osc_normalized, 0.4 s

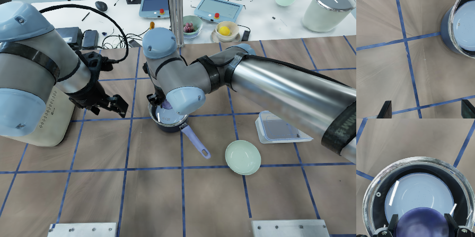R 550 48 140, 9 4 -99, 43 -90 0, 62. L 455 221 241, -1 -4 -100, -17 -99 4, 87. Camera 223 -14 696, 42 4 -91, -2 -100 -5

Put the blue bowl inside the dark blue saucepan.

[-0.017, -0.010, -0.025, -0.037, 0.072, 0.001, 0.53, 0.000, 0.000, 0.000, 0.000, 0.000, 0.000, -1.00]
